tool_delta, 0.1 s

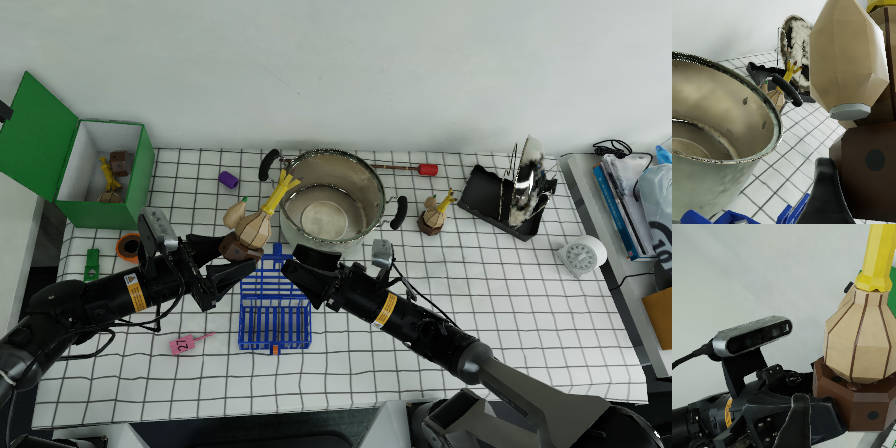R 35 574 237, -90 -12 42, 20 75 63, 75. L -50 587 246, 87 15 47, 49 -43 -76, 54. Camera 864, 14 88 46, 99 -16 0

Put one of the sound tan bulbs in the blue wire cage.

R503499523499501502501 L500500500500500500460
